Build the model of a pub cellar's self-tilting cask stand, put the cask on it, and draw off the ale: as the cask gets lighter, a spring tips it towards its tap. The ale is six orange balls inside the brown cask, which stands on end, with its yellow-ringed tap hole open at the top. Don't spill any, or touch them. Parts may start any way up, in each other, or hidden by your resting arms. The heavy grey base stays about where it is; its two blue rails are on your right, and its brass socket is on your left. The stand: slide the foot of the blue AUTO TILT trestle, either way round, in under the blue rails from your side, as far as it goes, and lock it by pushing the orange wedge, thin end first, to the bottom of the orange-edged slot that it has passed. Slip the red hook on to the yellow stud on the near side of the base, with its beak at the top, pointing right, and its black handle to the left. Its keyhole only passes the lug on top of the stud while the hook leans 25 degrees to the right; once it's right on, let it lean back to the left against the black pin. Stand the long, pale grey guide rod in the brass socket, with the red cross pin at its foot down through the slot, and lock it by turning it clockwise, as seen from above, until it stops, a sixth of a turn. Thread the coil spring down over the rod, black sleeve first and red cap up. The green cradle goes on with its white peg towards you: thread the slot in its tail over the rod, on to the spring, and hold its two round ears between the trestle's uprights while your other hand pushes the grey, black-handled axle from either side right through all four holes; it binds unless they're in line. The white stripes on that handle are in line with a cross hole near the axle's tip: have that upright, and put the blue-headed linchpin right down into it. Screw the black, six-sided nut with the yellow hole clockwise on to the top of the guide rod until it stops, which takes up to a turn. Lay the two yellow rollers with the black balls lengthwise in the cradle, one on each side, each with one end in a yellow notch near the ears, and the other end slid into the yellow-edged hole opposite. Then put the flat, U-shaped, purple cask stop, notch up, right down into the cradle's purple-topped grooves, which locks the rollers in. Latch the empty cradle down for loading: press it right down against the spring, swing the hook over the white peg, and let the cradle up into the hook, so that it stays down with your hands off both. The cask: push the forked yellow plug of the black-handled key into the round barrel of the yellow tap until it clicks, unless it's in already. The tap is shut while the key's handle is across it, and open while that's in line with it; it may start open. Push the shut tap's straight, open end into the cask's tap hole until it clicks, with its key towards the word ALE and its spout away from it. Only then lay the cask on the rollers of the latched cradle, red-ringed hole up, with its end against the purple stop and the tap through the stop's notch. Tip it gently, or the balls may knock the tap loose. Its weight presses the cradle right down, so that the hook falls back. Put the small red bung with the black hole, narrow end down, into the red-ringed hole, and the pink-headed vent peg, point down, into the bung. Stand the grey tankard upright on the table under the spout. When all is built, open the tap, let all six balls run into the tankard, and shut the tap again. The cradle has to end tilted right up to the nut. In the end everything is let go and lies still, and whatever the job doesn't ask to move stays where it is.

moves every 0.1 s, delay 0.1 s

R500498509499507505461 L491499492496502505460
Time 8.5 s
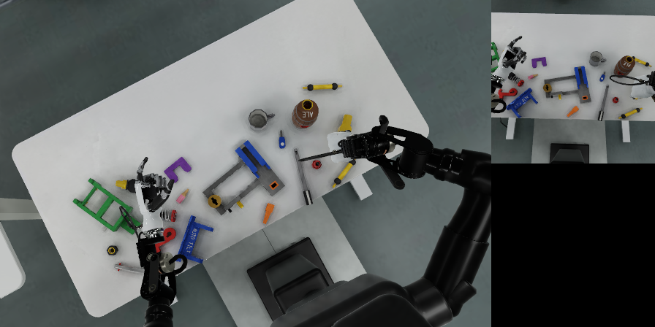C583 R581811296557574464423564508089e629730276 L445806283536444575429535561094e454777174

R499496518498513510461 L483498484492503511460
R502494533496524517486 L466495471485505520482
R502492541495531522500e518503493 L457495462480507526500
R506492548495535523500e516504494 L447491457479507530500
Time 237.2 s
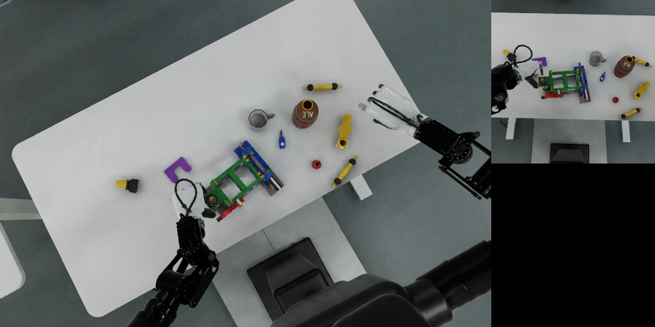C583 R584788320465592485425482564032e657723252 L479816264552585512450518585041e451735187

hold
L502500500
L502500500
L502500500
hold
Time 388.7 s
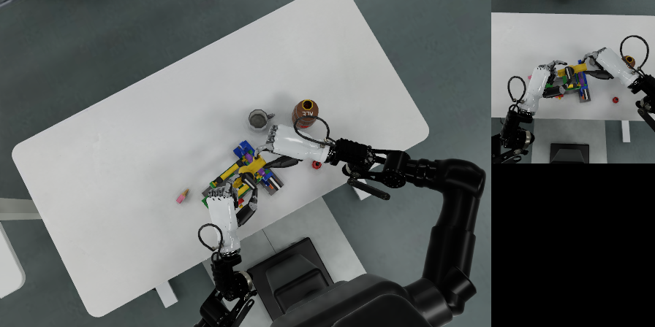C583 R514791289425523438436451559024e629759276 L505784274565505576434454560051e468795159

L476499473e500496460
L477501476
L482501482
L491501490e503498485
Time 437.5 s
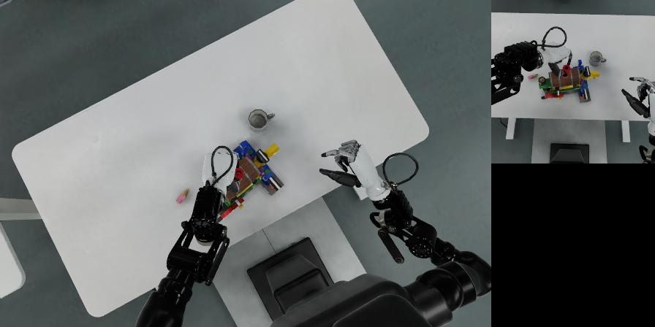C583 R552776287403478488504440580034e649795218 L499800282552586499493506600025e462724198

L500514497
L502506498
L502501499
L502501499
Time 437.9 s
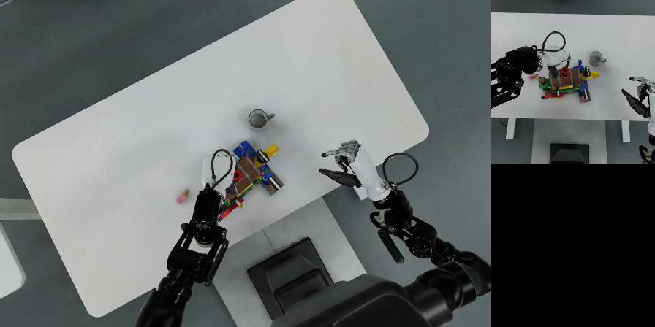C583 R552776287403478488504440580034e649795218 L498804281550587499494505600025e461726198

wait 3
L499504500499500499490
L497508500
L497506500
L499502500
hold
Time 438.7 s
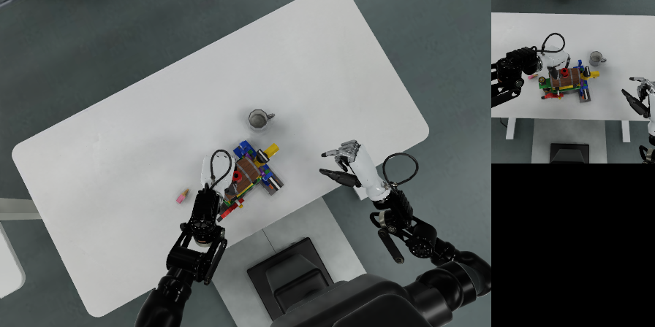C583 R552776287403478488504440580034e649795218 L497806281551586498494506600025e461727199

hold
L500501500500500499490
L500503500
L499504500
L499504500
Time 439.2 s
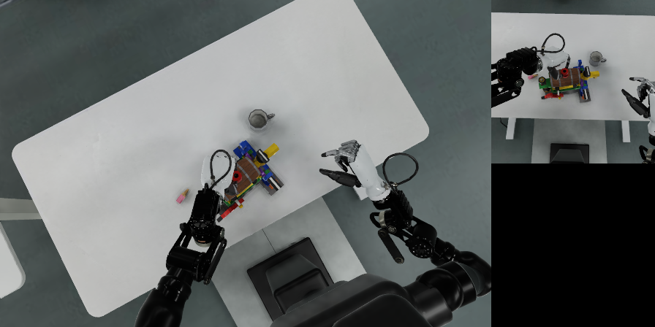C583 R552776287403478488504440580034e649795218 L497807281551586498495506600025e461728199

L500504500
L500504500
L499504499
L499505499
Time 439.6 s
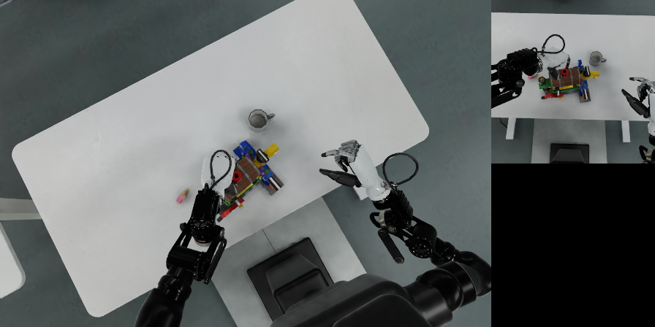C583 R552776287403478488504440580034e649795218 L497808281552586498495506600025e461728199

L499506499
L500506499
L500505499
L500505499
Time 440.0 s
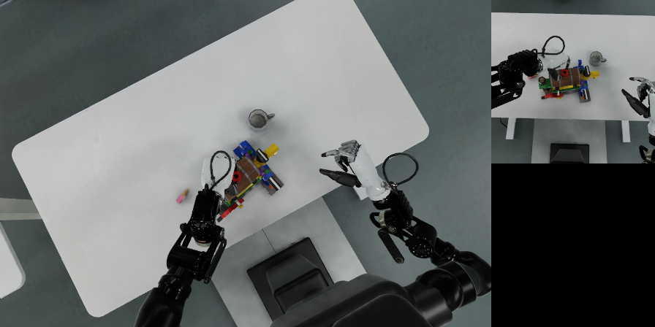C583 R552776287403478488504440580034e649795218 L497810281552586498495506600025e461729199

L500504499
L500500500
hold
L500500500
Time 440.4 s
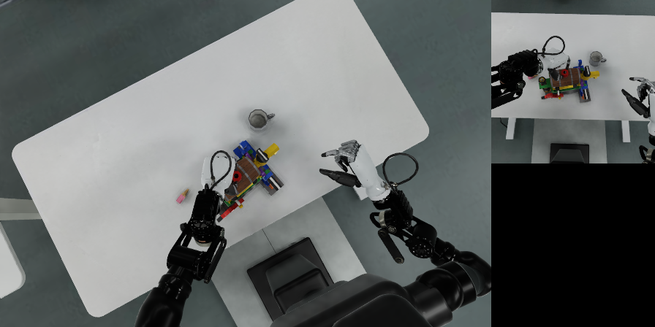C583 R552776287403478488504440580034e649795218 L497810281552586498495506600025e461729199

L500499499
hold
L500499499501500500520
L500499500501500500520
L499500500500500500512
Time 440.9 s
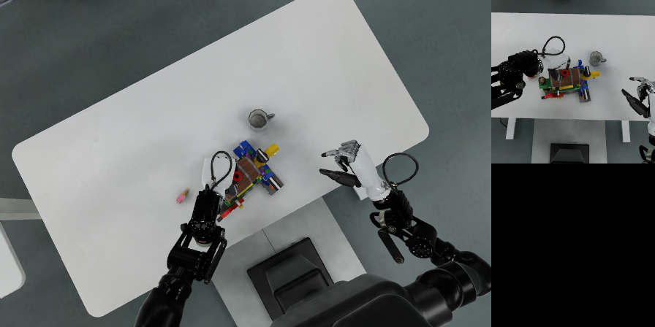C583 R552776287403478488504440580034e649795218 L498810281552586498495505600029e461729199

L499500500500500500505
hold
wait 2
L496488500
L493477500
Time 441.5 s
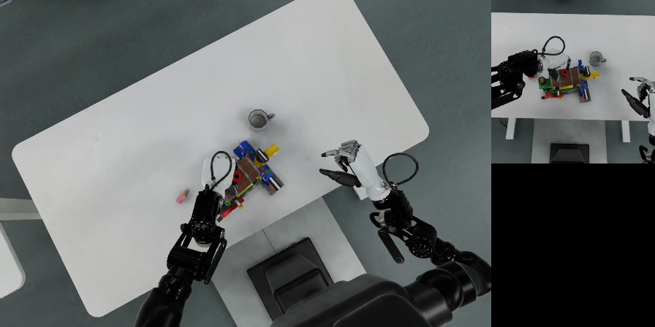C583 R552776287403478488504440580034e649795218 L497809280551586497495506600034e460728198

L493472502
L495473501
L497484501
L499494502
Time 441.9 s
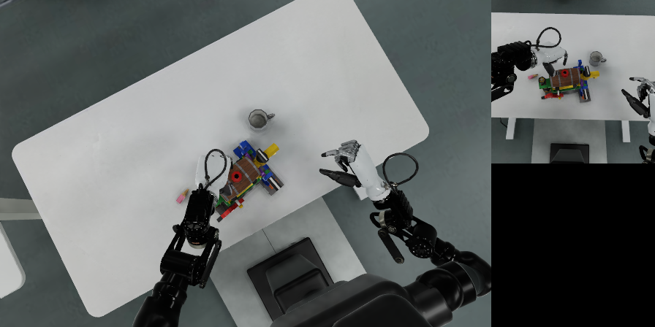C583 R552776287403478488504440580034e649795218 L494800280551586498495505600034e460724196

hold
hold
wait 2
L489504498500496498496
L478508496500493497500
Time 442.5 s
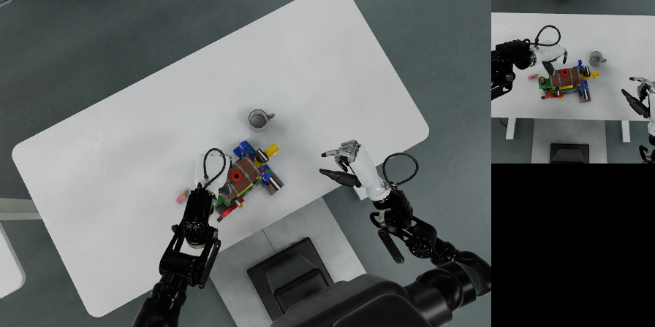C583 R552776287403478488504440580034e649795218 L494799281552586499494505600034e459724195

L459519491500486496500
L449527487501481495500
L445538482501476496500
L448542480502473496500
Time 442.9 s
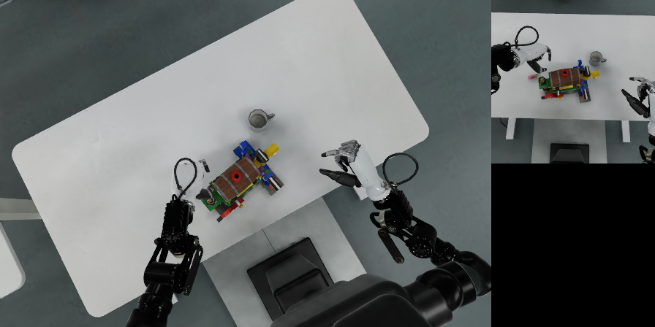C583 R552776287403478488504440580034e649795218 L477807278556582513472503596034e454729189

L455549477502471496500
L460553475502470497500
L471553475502472497500
L478550477502473498500
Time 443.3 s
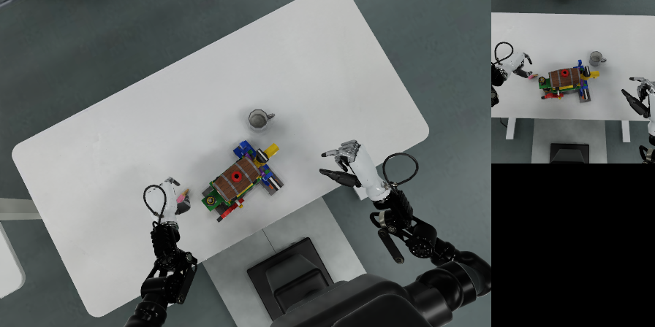C583 R552776287403478488504440580034e649795218 L457826270548578541435500576034e449740184

L490538483501481499500
L496526488500488499500
L498512495500494499500
L501505498
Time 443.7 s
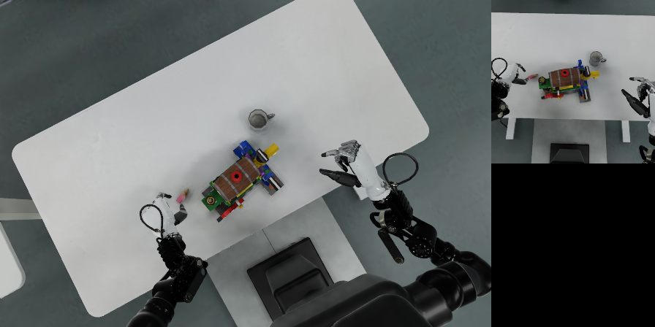C583 R552776287403478488504440580034e649795218 L452839263537576553418500557034e450750186

hold
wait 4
L501509502500501501500
L502517504500503501500
L504520504500503500500
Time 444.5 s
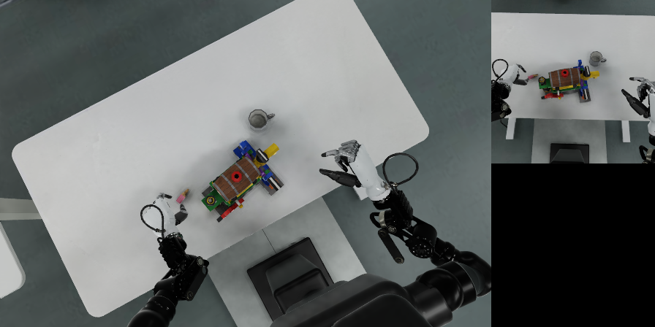C583 R552776287403478488504440580035e649795218 L452842264537576553418500557034e450752187

L503519503
L504516503
L504514503
L502508502500501500466
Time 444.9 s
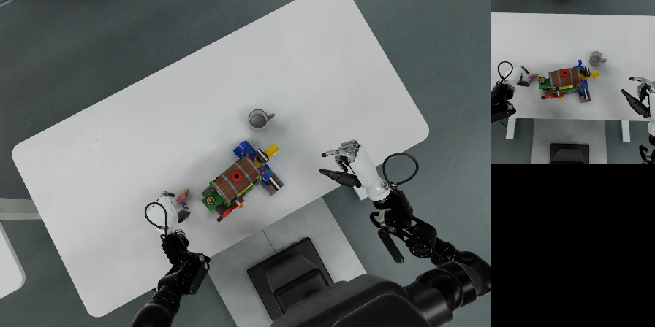C583 R552776287403478488504440580035e649795218 L453849265537577552419500558034e452757189

L501502501500501500466e499506496
L500500500501500500489e499504496
L498500499500499500489
L499500499500500500489
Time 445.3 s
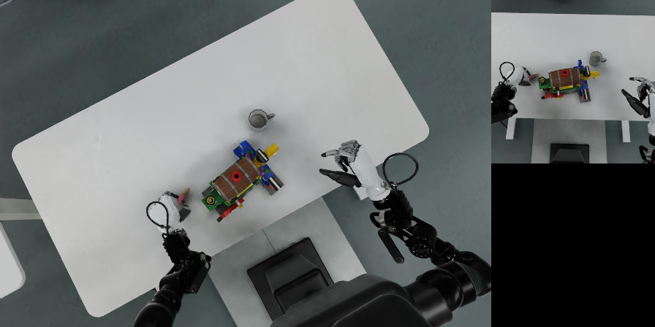C583 R552776287403478488504440580035e649795218 L454850266538576553419500558015e453760188

hold
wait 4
L500486500
L500472500
L498468501
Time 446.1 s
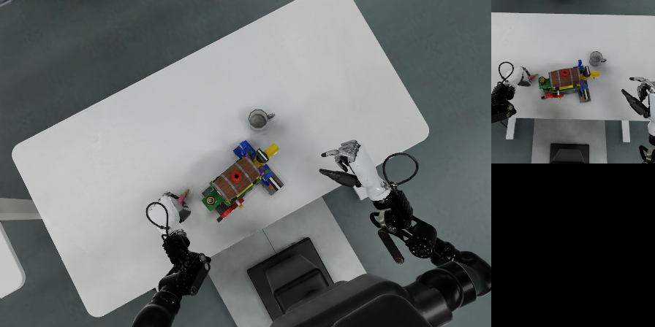C583 R552776287403478488504440580035e649795218 L454847265538576552419500559014e452757188

L499472500
L499484500
L499494501
hold
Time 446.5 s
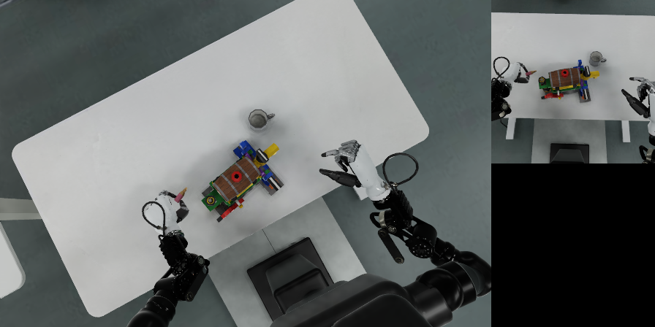C583 R552776287403478488504440580035e649795218 L454838266538576553419500559014e450750186

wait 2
L503491505497507504490
L506482511494515508490
L511466521494525514490
L516457525493532519490
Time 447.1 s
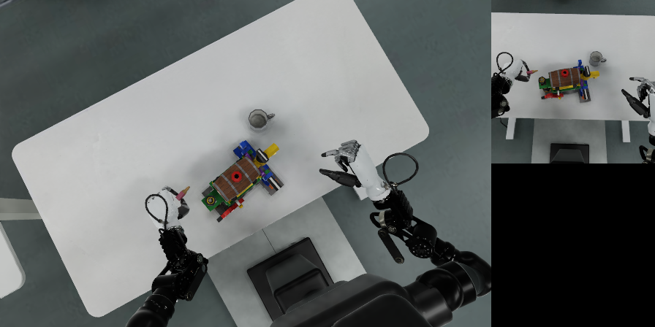C583 R552776287403478488504440580035e649795218 L457832269538584537434497575014e452742189

L521453527494535523490
L522455525496536525490e521458517
L525459521497535526490e524461516
L527462518498534528490
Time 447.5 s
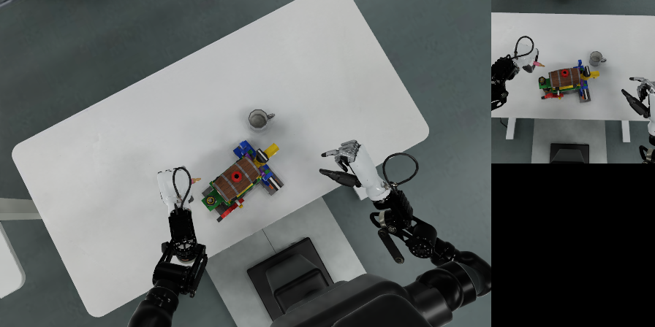C583 R552776287403478488504440580035e649795218 L464816277522596516476489597014e457728194

L530466515499533529490
L531468513500531530490
L534472509500530531490
L535475507499529533490
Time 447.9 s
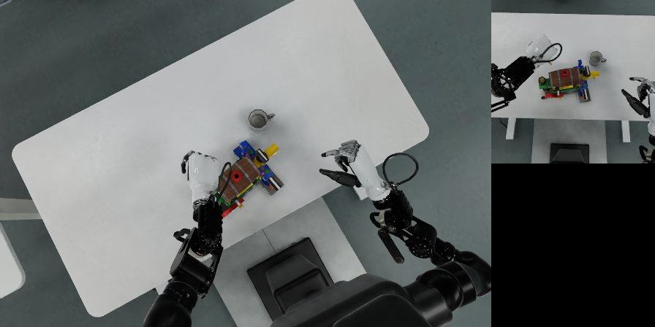C583 R552776287403478488504440580035e649795218 L476802283484598512528493596014e469716199

L535478505499527535490
L536480503500526535490
L538484500498524536490
L538485498497523538490
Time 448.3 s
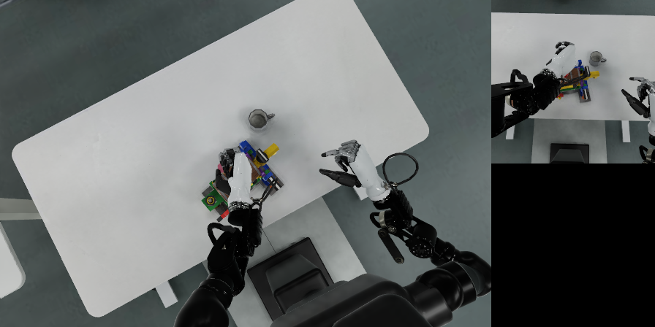C583 R552776287403478488504440580035e649795218 L490793285444579524560518578014e485707204

L535491497497520533490e539497508
L529498496497515528490e528504508
L518510497498508515490
L509519498499503505490
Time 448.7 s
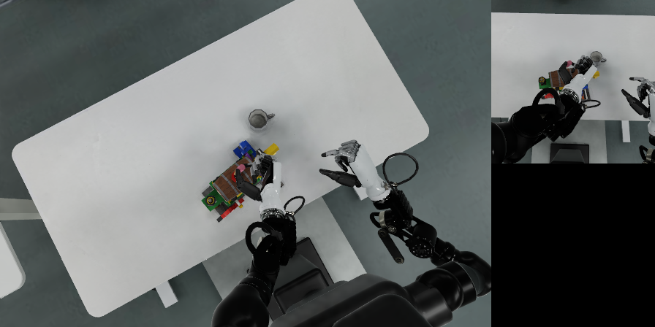C583 R552776287403478488504440580035e649795218 L501790284423551538562549561014e500705207

L502513499e493512509
L501505499e491506504
hold
hold
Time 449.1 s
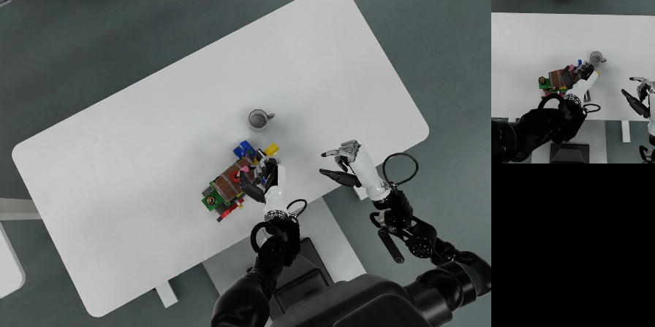C583 R552776287403478488504440580035e649795218 L503794283422549539562551560014e500708210

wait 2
L498501499503500494490
L496502498506500488490
L492504497508500485490e454514497
L490504496509500483490e447520495
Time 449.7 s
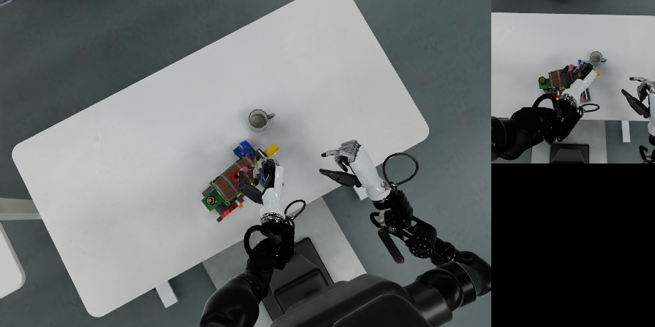C583 R552776287403478488504440580035e649795218 L502794283428554543567540562014e493710209

L490506495508499481490
L491505495508499481490
L492506496506499486490e463524491
L492508496504499491490e463530490
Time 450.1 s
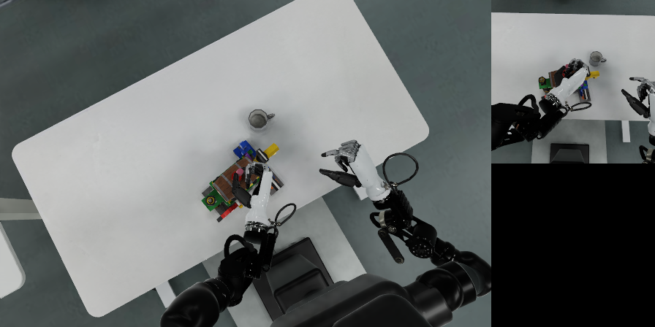C583 R552776287403478488504440580035e649795218 L499795282444565552575511566014e475718206

L496506497502499494490
L498504498
hold
hold
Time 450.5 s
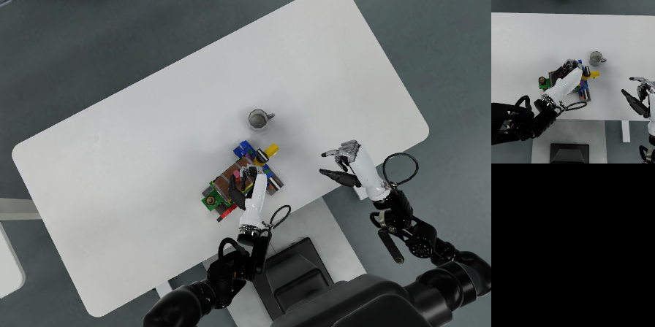C583 R552776287403478488504440580035e649795218 L498797281447566553574506567014e468724204

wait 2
L500501500
L500503500
L500505500
L500505500e489516497
L500506500e487519496
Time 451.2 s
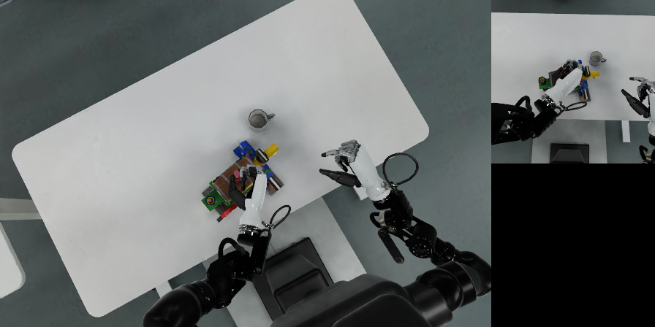C583 R552776287403478488504440580035e649795218 L498798281447566553575506566014e468726205

L497507499
L498506499
L499506500
L499506500e494513498
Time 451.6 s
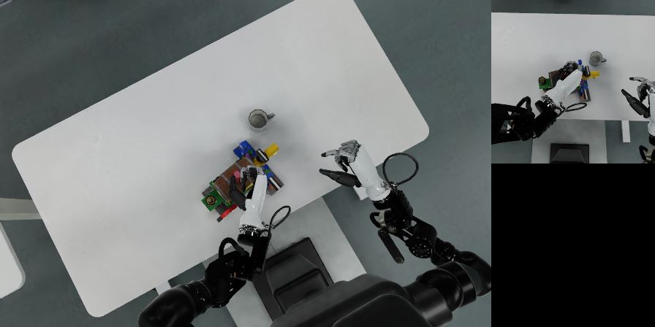C583 R552776287403478488504440580035e649795218 L498800281448567553574506566014e464731204

L500506499e493514498
L498507499
L499506500
L500500500
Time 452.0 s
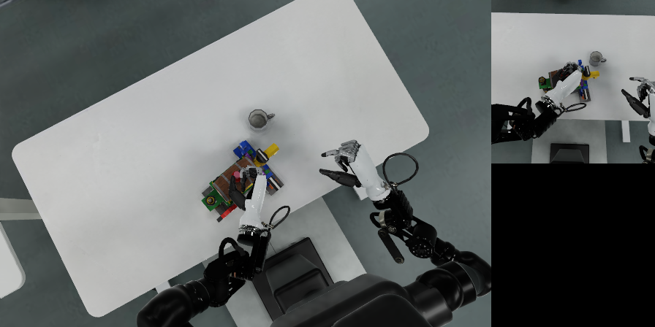C583 R552776287403478488504440580035e649795218 L498802281447566553574506567014e463734203

L500500500
hold
hold
hold
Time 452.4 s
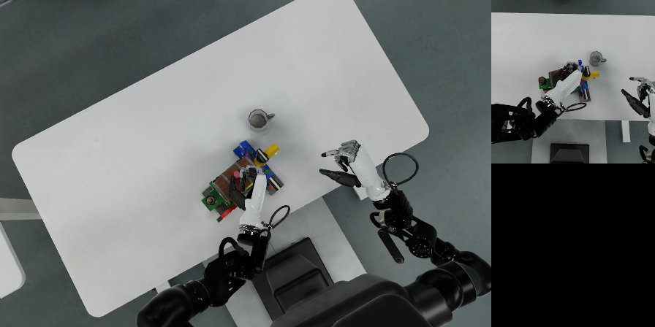C583 R552776287403478488504440580035e649795218 L498802281447566553574506567014e463734203

L500501500500500500522
L500501500500500500522
L500501500501500500512
hold
hold
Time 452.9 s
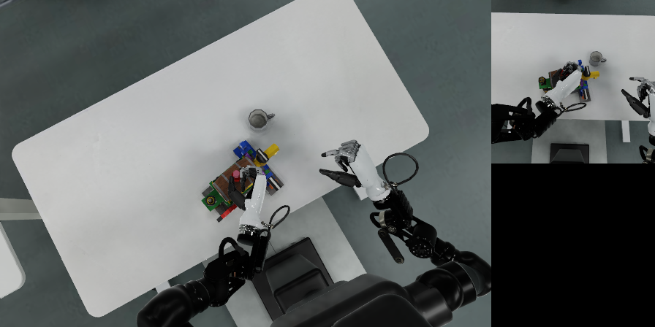C583 R552776287403478488504440580035e649795218 L498802281447566553574505567025e463734203

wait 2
L501488500
L502476500
L502470500
L501472500
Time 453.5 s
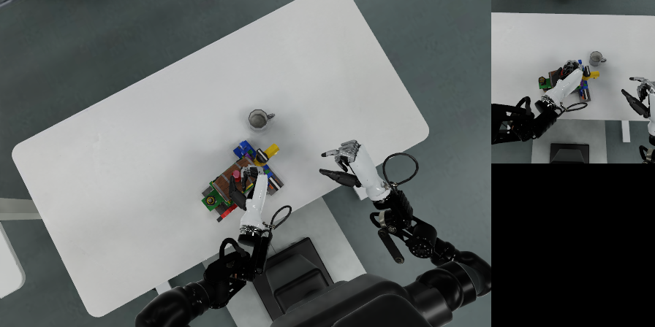C583 R552776287403478488504440580035e649795218 L498796281447566554574506566025e463731202

L501484500
L500494500
hold
hold
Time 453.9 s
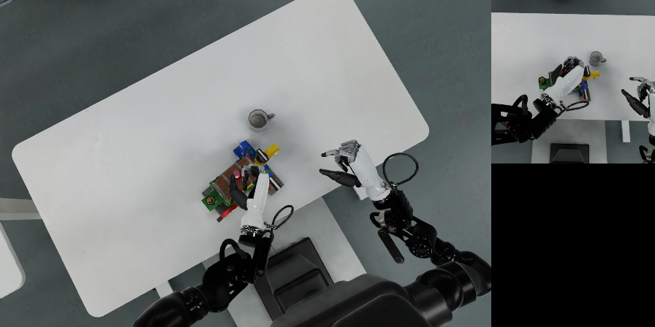C583 R552776287403478488504440580035e649795219 L499791282447566554575505567025e463727200

hold
R495508508498500497536 L498489498499499499500
R491516516496501494536 L497478497499499498500
R483528527493502489517 L477481486497493487500
R477537535491502486505 L458492473493487476500
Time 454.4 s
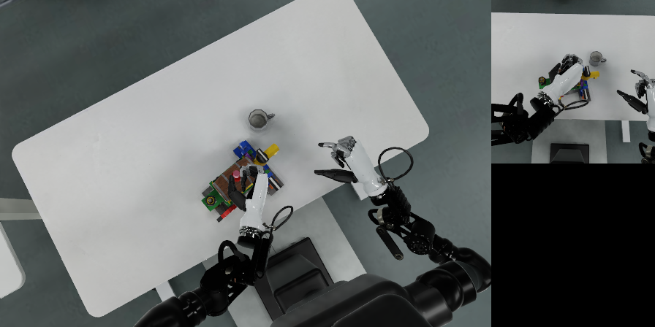C583 R549782292402484491501444583067e647796222 L497786280450570551573503568026e460724195

R474538539490502486500 L445497467493482473500
R472539540489502486500 L444499465493481472500e471509432
R470539538489501486500 L444501464493481472500e480511431
R470539538489501487500 L442501465494481473500
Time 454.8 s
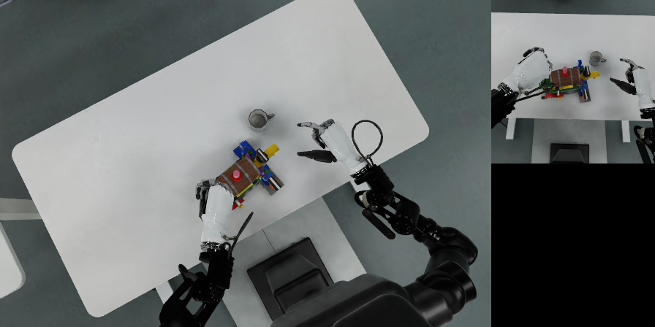C583 R539802307400506494492461592069e638799235 L477786266472591532553486584026e449725171

R469540537488501488500 L441501465494480474500
R468541535487501488500 L441501465495479475500
R469537531488500489500 L442502466496480475500
R471532527490499491500 L442504465496480476500
